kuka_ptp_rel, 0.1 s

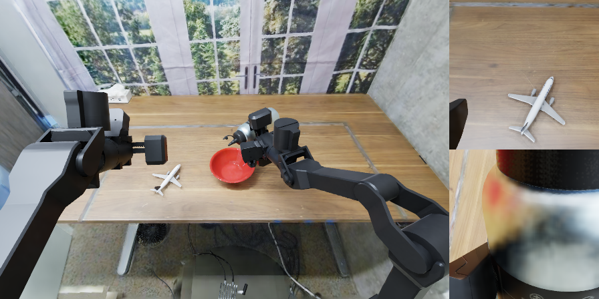R joints 22 106 63 31 0 -98, 512 -50 202, 91 35 -21, 14 21 97, 49. L joints 1 71 73 -44 -1 0, 354 260 282, 75 3 -66, 3 -100 -1, 86. Camera -4 43 650, 69 0 -73, -2 -100 -1

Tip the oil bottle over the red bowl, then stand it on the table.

R: PTP_REL {A1 -1.72, A2 -1.81, A3 -2.23, A4 0.28, A5 -0.10, A6 9.50}
R: GRIP(17.0)
